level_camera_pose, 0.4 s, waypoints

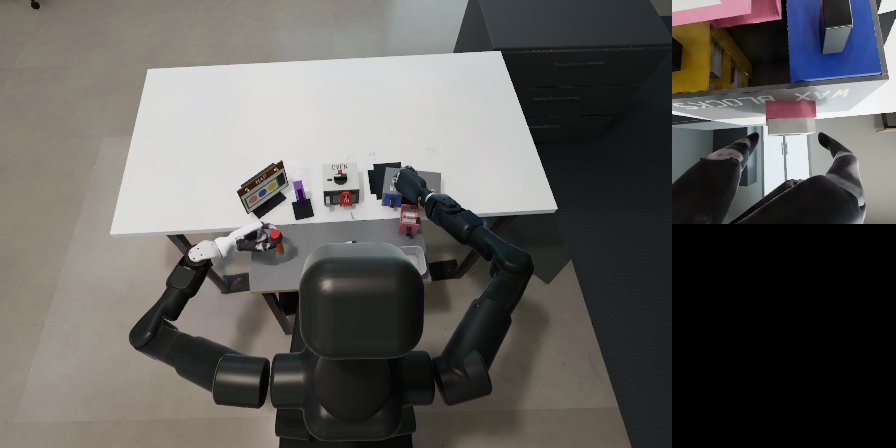R 216 1059 717, 21 55 81, -96 -4 28, 54, tips 0 86 170, 0 156 180, -12 94 122, -29 102 125, -46 106 121. L -181 1006 475, 91 2 -41, 41 -2 91, 22, tips -2 108 157, -2 156 162, 11 110 106, 31 106 108, 49 108 108. Camera 1174, -1 89 46, 100 1 0
R554765429521555581404496528054t500500500i500500500m500500500r500500500l500500500 L455751369591502459541498591022t500500500i500500500m500500500r500500500l500500500

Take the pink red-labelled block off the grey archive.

R555768433521555580404496528054i500499500 L455751369591502459541498591000
